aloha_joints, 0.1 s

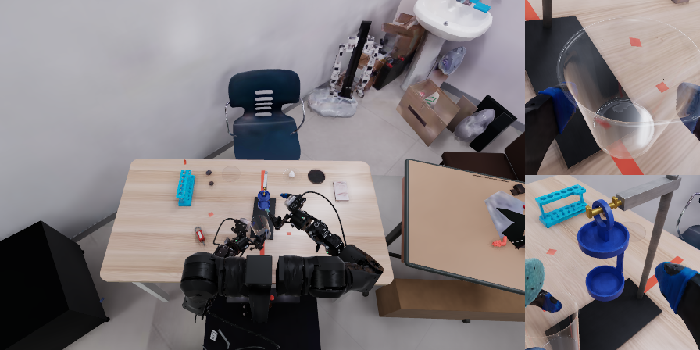R joints 19 49 -51 98 41 9 4, 330 -45 224, 65 73 -21, 74 -67 0, 81. L joints 8 -12 20 75 -17 -24 -3, 285 8 90, 68 -66 -32, -59 -75 30, 69. Camera -184 9 1245, 53 -1 -85, 0 -100 1
[0.140, -0.213, 0.348, 1.309, -0.290, -0.424, -0.045, 0.73, 0.323, 0.849, -0.884, 1.712, 0.719, 0.152, 0.063, 0.86]

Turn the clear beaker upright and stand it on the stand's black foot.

[0.057, -0.223, 0.433, 1.184, -0.071, -0.352, -0.230, 0.55, 0.318, 0.851, -0.885, 1.714, 0.725, 0.154, 0.062, 0.85]
